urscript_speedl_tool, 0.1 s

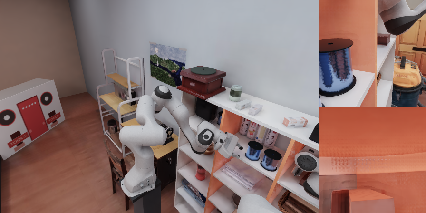R 834 748 773, 60 51 62, 44 -85 28, 56. L 485 753 833, 77 37 -52, -56 0 -83, 77. Camera 842, 0 47 88, 100 0 0

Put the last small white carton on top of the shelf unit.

speedl(in_tool([0.000, 0.000, 0.000, 0.00, 0.00, 0.00]), a=5) # right
rq_move(70) # right
speedl(in_tool([0.000, 0.000, 0.000, 0.00, 0.00, 0.00]), a=5) # left
rq_move(0) # left
